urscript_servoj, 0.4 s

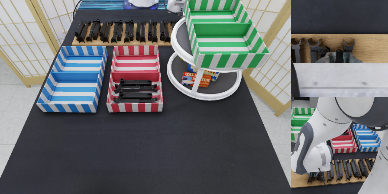R joints 31 9 10 -158 14 158 69, 263 231 73, -18 -1 -98, -4 100 -1, 18. Camera 1133 71 566, -59 -3 -81, -5 100 0
servoj([0.5340, 0.1579, 0.1737, -2.7614, 0.2367, 2.7595, 1.2073])
rq_move(197)

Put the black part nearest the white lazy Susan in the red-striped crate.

servoj([0.5314, 0.2330, 0.1768, -2.7479, 0.2439, 2.8305, 1.1868])
rq_move(255)
